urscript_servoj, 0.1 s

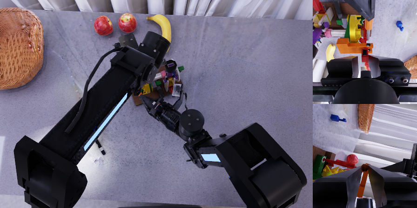R joints 28 123 41 73 -19 74, 401 29 138, 67 73 -14, -6 23 97, 11. L joints -30 128 111 -52 -23 -45, 478 53 168, 47 19 -86, -34 94 2, 14. Camera 156 -5 766, 34 -1 -94, -3 -100 0
servoj([0.4812, 2.1495, 0.7100, 1.2812, -0.3316, 1.2874]) # right
rq_move(221) # right
servoj([-0.5307, 2.2396, 1.9348, -0.9139, -0.3953, -0.7871]) # left
rq_move(212) # left

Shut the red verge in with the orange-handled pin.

servoj([0.4804, 2.1488, 0.7114, 1.2954, -0.3391, 1.2873]) # right
rq_move(255) # right
rq_move(255) # left
